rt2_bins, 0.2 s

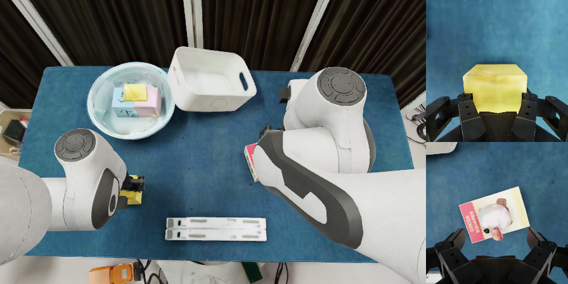R 488 -155 166, 13 1 -99, 8 -100 0, 85. L 358 258 47, 0 0 -100, -12 99 0, 52. Camera 186 7 859, 38 3 -92, 9 -100 1

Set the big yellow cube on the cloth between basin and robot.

0 128 128 128 128 128 128 1 128 128 128 128 128 128 218
